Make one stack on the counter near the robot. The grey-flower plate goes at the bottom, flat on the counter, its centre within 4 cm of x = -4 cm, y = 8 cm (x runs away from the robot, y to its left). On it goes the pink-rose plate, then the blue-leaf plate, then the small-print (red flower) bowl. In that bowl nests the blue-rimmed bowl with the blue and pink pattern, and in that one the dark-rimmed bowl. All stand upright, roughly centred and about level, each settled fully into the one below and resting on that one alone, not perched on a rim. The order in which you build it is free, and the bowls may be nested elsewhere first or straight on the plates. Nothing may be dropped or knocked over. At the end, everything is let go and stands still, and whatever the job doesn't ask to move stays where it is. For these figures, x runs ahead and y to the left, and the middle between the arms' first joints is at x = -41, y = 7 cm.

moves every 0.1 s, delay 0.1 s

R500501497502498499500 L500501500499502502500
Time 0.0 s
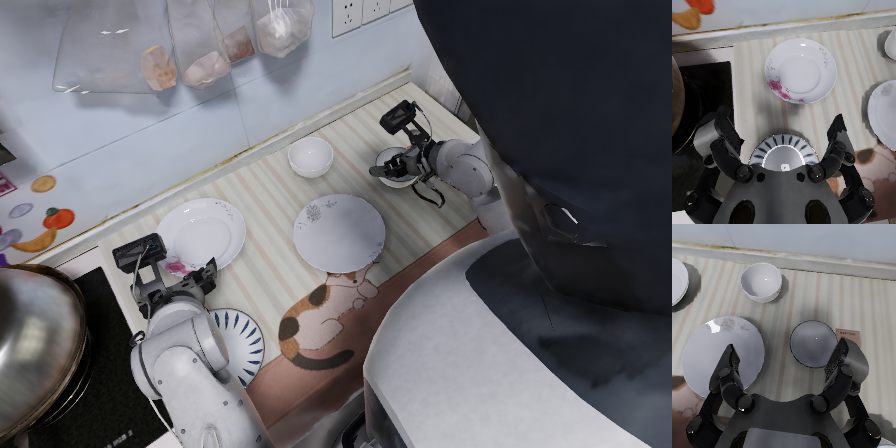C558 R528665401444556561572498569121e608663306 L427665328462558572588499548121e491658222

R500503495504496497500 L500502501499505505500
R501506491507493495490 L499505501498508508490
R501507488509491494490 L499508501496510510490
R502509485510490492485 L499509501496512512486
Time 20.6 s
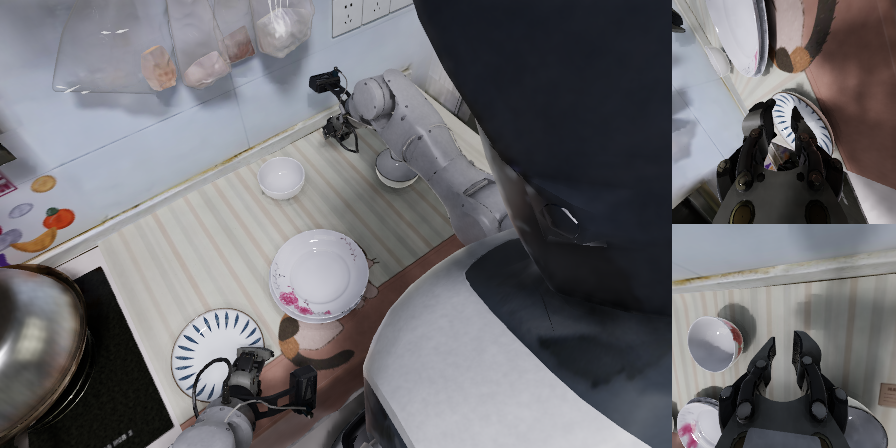C558 R495682433455580538580518557023e568644345 L461684294506569572496573431019e436587195

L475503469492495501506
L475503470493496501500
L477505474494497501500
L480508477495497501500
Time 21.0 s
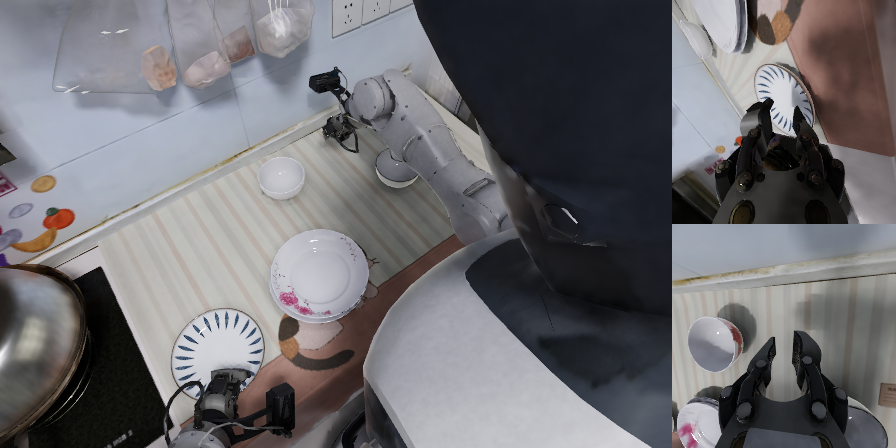C558 R495682433455580538580518557023e568644345 L452685283502574567501567426025e433571203

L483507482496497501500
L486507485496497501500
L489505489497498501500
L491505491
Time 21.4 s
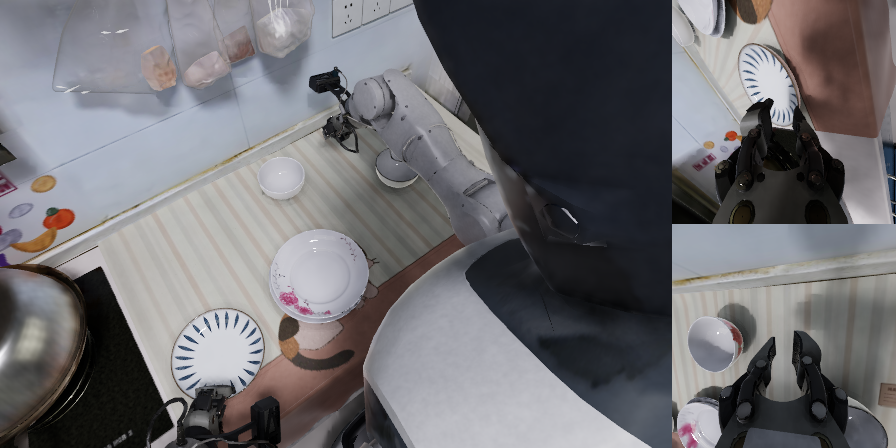C558 R495682433455580538580518557023e568644345 L448686278499576565503565424025e433567205

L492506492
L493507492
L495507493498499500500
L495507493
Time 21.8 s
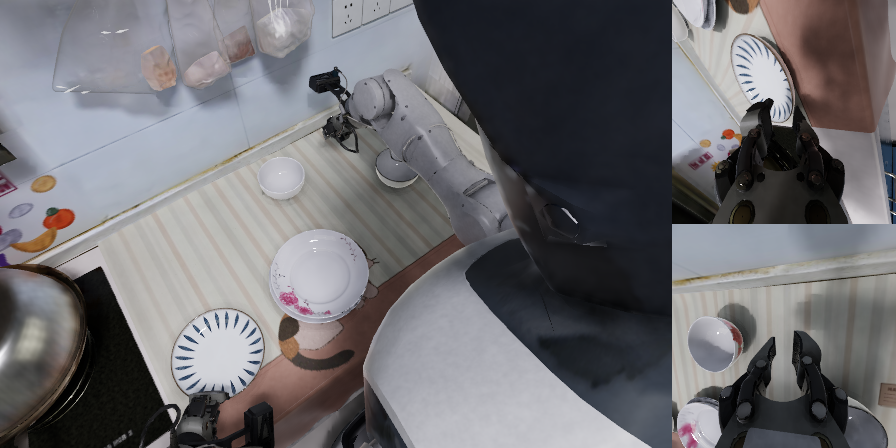C558 R495682433455580538580518557023e568644345 L445688277498577564503564423025e433568205

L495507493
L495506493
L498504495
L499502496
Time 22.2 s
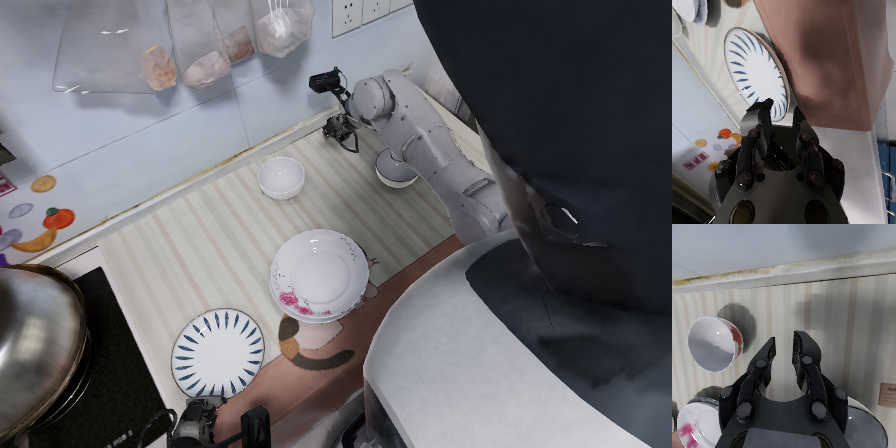C558 R495682433455580538580518557023e568644345 L444689275498577564504564423025e433568204

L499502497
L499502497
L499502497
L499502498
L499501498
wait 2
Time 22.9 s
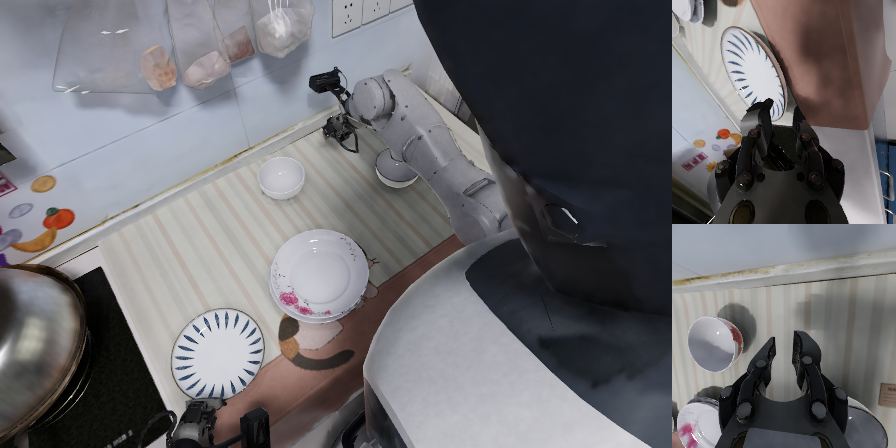C558 R495682433455580538580518557023e568644345 L444690274498577563504563423025e433570204

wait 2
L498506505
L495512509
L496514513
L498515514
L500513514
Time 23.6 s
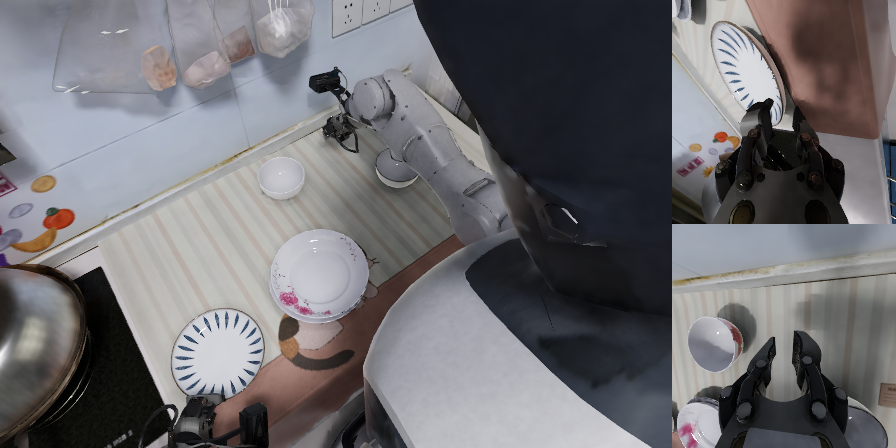C558 R495682433455580538580518557023e568644345 L442696279498578563503563422025e434578199

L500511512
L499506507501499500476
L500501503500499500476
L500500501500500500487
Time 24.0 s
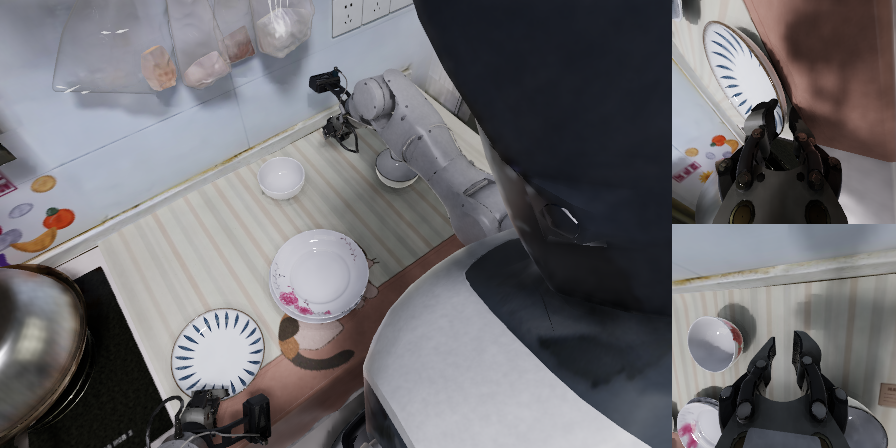C558 R495682433455580538580518557023e568644345 L442699281498578563504563422008e435585195

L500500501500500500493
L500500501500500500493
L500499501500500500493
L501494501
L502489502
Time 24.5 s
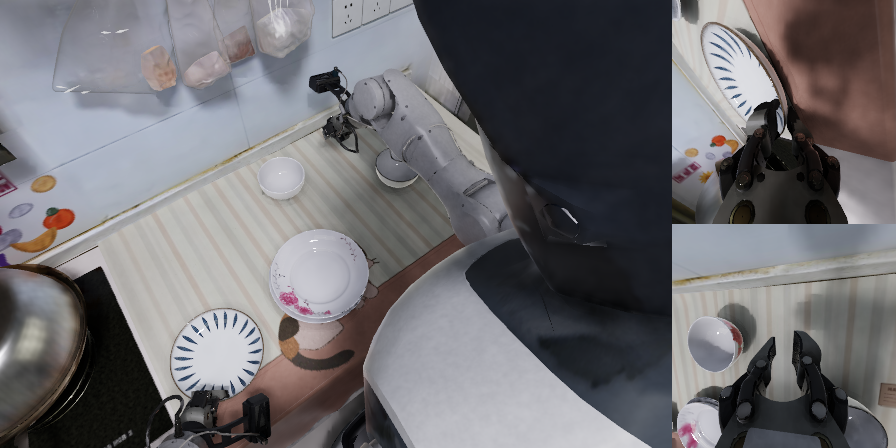C558 R495682433455580538580518557023e568644345 L442698280498578562504562422008e434583197

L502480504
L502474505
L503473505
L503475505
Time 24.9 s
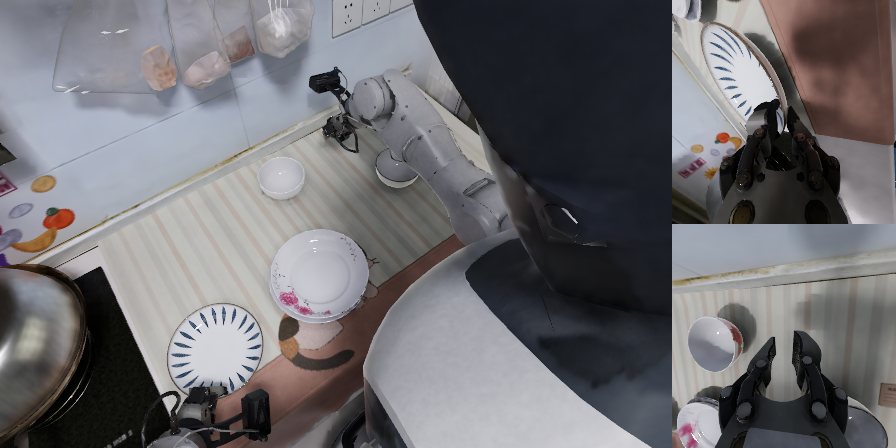C558 R495682433455580538580518557023e568644345 L443690282498578562505562422008e433574201

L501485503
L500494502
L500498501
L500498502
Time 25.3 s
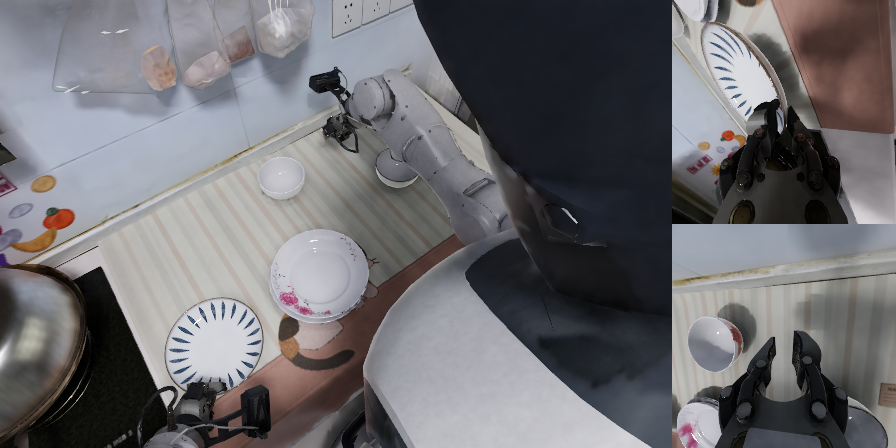C558 R495682433455580538580518557023e568644345 L444686282498578562504562422008e433569204

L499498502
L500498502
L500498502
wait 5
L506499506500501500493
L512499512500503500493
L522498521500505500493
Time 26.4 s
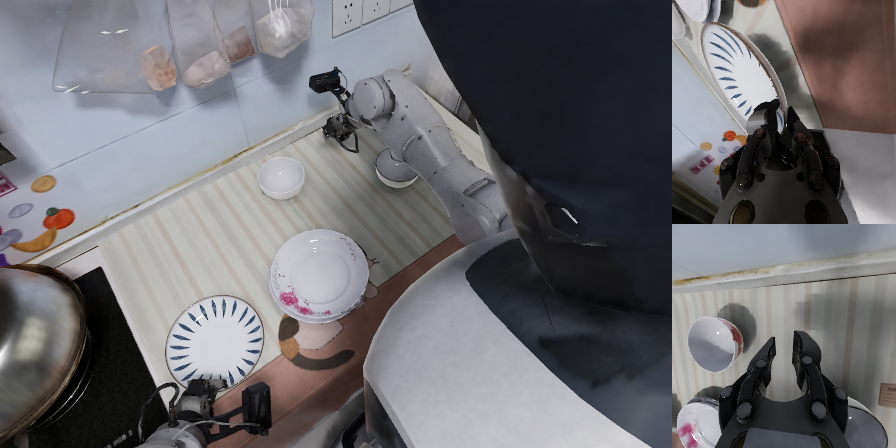C558 R495682433455580538580518557023e568644345 L446686284499578562502562422008e433571202

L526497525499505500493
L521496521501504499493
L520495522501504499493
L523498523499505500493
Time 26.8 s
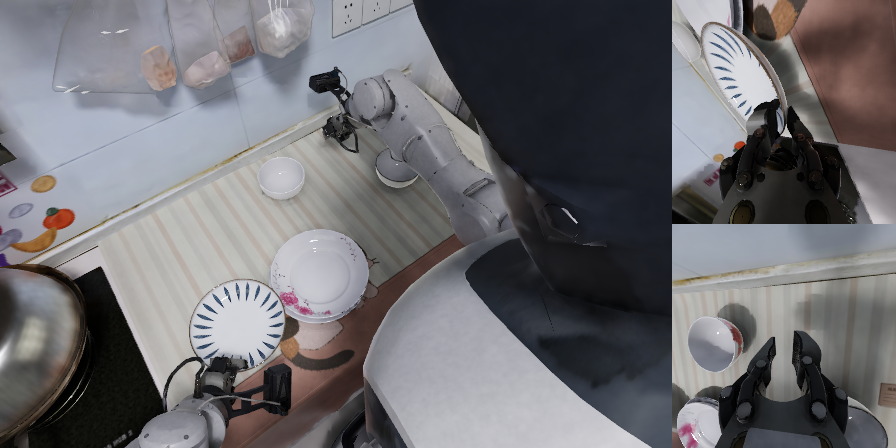C558 R495682433455580538580518557023e568644345 L454686292502580559495559420008e435586196

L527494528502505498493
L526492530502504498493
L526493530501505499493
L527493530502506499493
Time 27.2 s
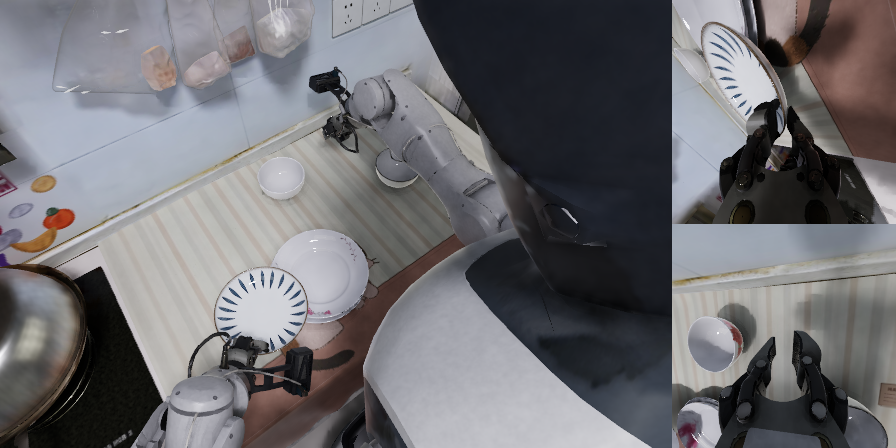C558 R495682433455580538580518557023e568644345 L464684302507581558490559420008e442611192

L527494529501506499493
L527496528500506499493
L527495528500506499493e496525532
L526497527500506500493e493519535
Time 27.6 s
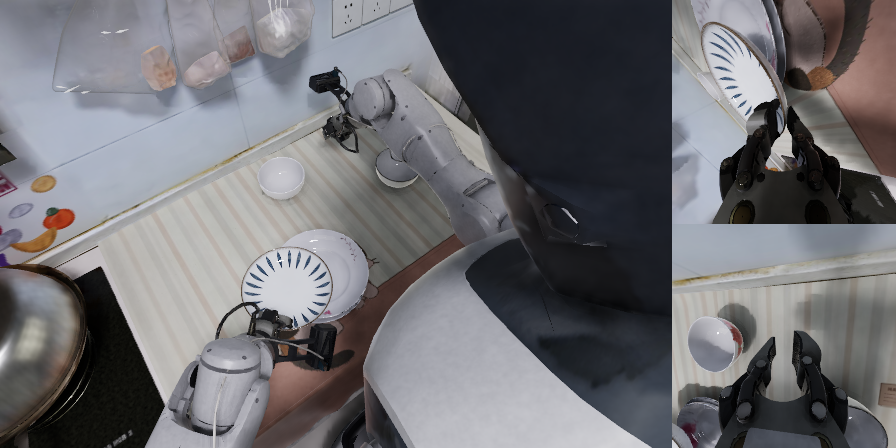C558 R495682433455580538580518557023e568644345 L474683312513581557484558420008e445626201

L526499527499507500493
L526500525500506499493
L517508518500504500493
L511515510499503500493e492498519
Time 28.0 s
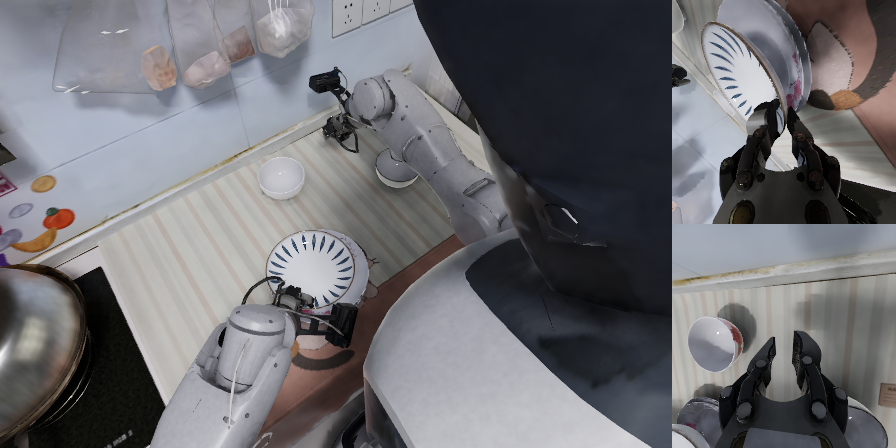C558 R495682433455580538580518557023e568644345 L483684321516581556478558422008e442630213

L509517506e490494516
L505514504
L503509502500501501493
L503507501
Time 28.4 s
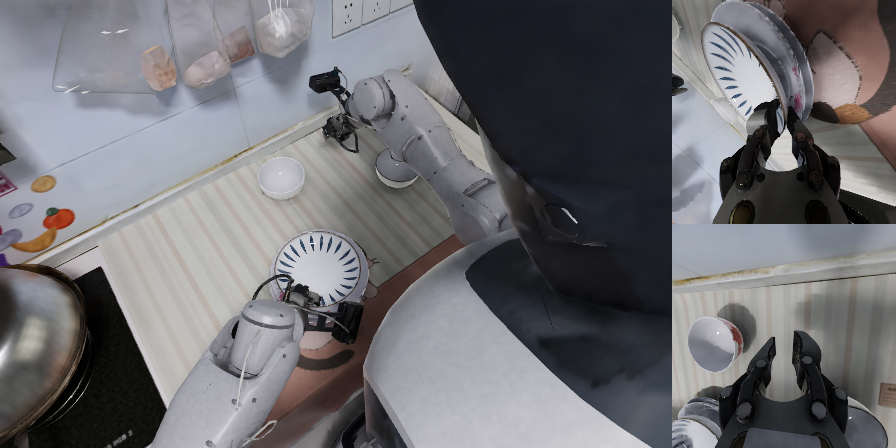C558 R495682433455580538580518557023e568644345 L484689323517582555477557422008e439630218

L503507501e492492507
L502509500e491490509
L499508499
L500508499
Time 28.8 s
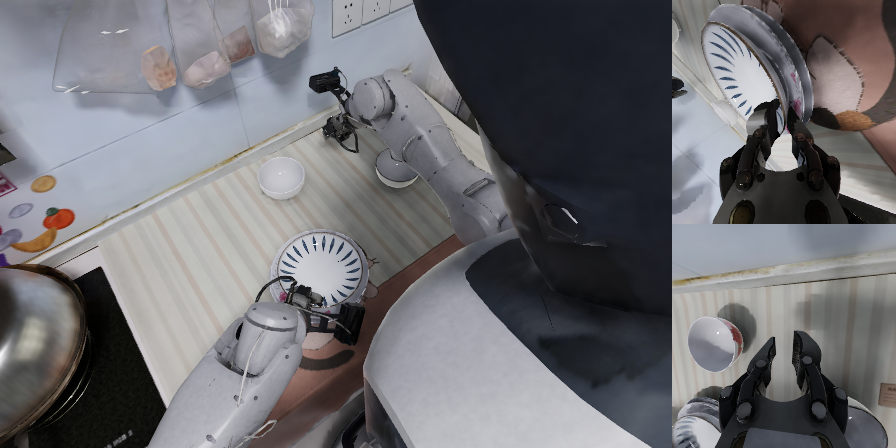C558 R495682433455580538580518557023e568644345 L485692323517582555476558422008e438628220

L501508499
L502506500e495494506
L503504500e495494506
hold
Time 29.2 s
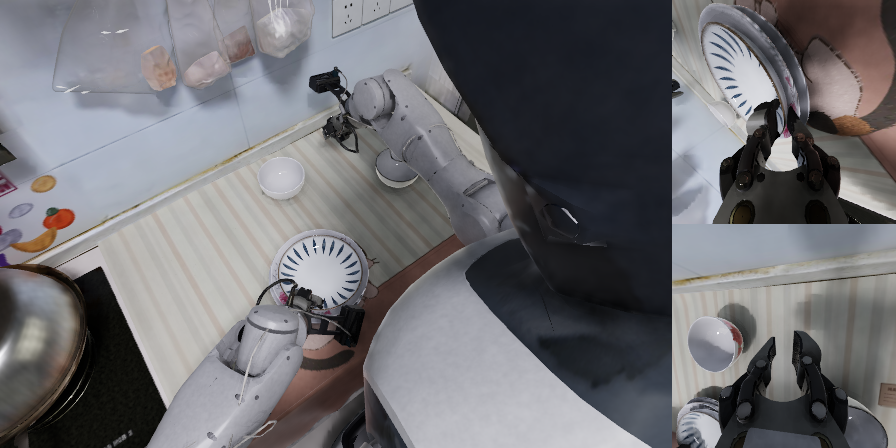C558 R495682433455580538580518557023e568644345 L485694323517582555476558422008e437627221

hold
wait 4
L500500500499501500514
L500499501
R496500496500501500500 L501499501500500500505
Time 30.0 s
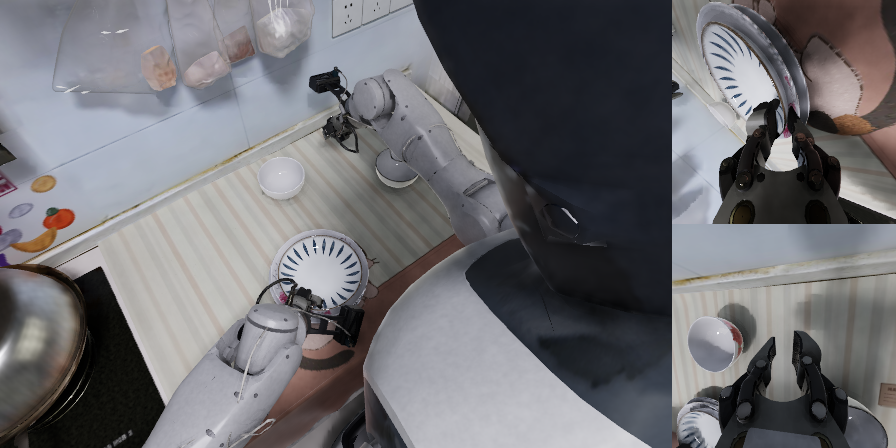C558 R495682433455580538580518557023e568644345 L485693324517582555476558422019e436626222

R493500492 L502500500
R487500486500501500500 L501494495e493489502
R484500483500502500500 L500487491e490482498
R482500481500502500500 L493479485
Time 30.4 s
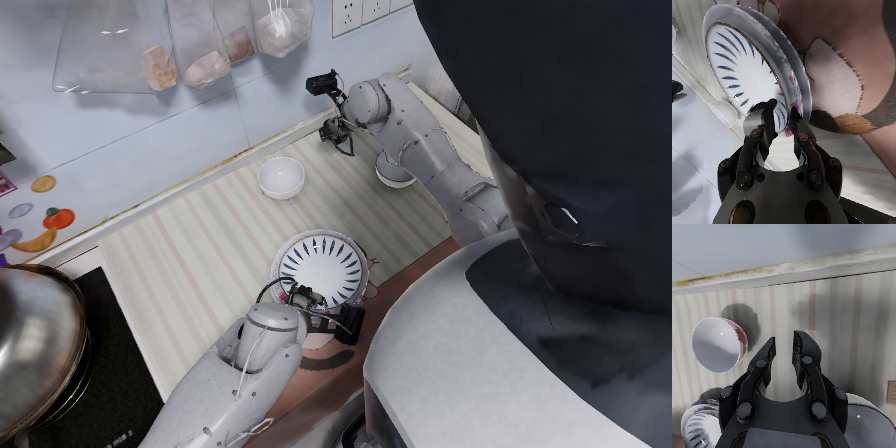C558 R491682430456580540582518555023e566645343 L485691323517582555476558422016e435623221

R482500480 L491474481
R484500482500501500500 L485475478499500500525
R486500485500502500500 L482478477499500500525
R487500486 L479479477500500500516
